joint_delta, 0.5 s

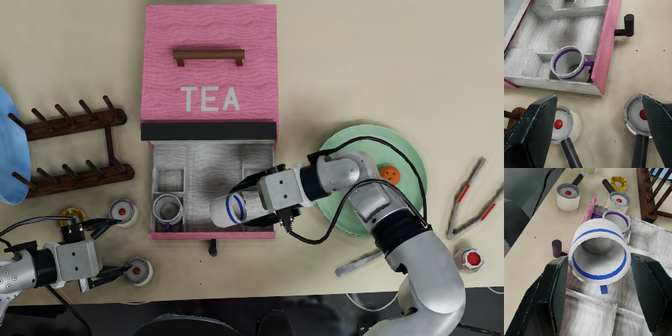R joints -65 -58 65 14 47 -14 65, 264 -32 115, -20 86 -47, 93 31 18, 45. L joints 26 78 14 -28 -34 -5 -45, 204 147 89, 34 -73 -60, -94 -24 -24, 62. Camera 93 -53 930, 27 1 -96, 4 -100 0

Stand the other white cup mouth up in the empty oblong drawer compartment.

R314539556459259510574455 L680313677749458407304499
